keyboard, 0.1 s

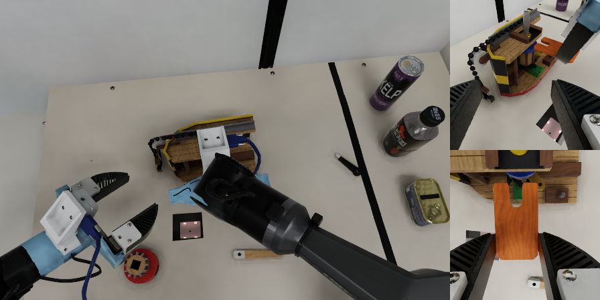R -14 587 164, -5 96 26, 99 1 17, 43. L -160 555 144, 65 41 64, 70 0 -71, 71. Camera 710, 0 92 39, 100 0 0

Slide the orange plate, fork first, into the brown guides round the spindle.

R> x43
